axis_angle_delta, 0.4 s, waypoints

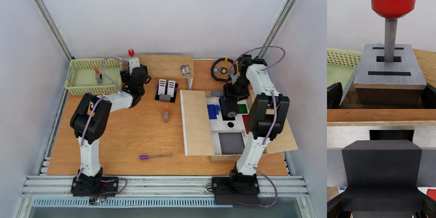R 380 -317 117, 0 12 -99, 0 -99 -12, 60. L 536 163 167, 94 24 -24, 25 -97 -1, 83. Camera -167 3 961, 50 0 -86, 0 -100 0

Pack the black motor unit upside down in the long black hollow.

right position: -0.4 -0.2 -1.2; rotation: -0.29 0.96 0.00 1.0; gripper: 4.5
left position: 0.9 -0.4 0.9; rotation: 0.13 -0.96 -0.26 1.7; gripper: 8.4
